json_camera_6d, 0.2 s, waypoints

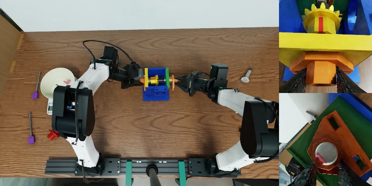R 179 -58 760, -82 -22 53, 4 90 43, 24. L 5 -60 770, 82 18 54, 3 94 -35, 27. Camera 799, -4 -34 -94
{"right": {"position": [0.179, -0.058, 0.760], "rotation": [0.575, -0.369, 0.730, 0.036, 0.903, 0.428], "gripper": 0.024}, "left": {"position": [0.005, -0.060, 0.770], "rotation": [0.569, -0.299, -0.766, 0.026, 0.937, -0.347], "gripper": 0.027}}

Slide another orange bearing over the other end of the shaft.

{"right": {"position": [0.179, -0.060, 0.762], "rotation": [0.591, -0.362, 0.721, 0.035, 0.904, 0.425], "gripper": 0.000}, "left": {"position": [0.005, -0.060, 0.770], "rotation": [0.570, -0.298, -0.765, 0.025, 0.938, -0.346], "gripper": 0.000}}
